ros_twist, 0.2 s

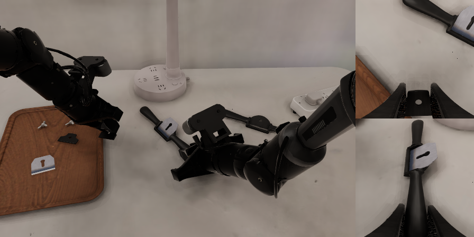R 437 -49 11, 68 50 -54, 59 -81 0, 22. L 475 120 50, 28 -42 -86, -49 -83 25, 23. Camera -5 -20 468, 77 -1 -64, -1 -100 0

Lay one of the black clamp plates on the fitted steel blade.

right_twist: {linear: {x: 0.000, y: 0.000, z: 0.000}, angular: {x: 0.00, y: 0.00, z: 0.00}}
right_gripper: {position: 0.018}
left_twist: {linear: {x: 0.000, y: -0.137, z: 0.001}, angular: {x: -0.02, y: -0.46, z: -0.58}}
left_gripper: {position: 0.020}
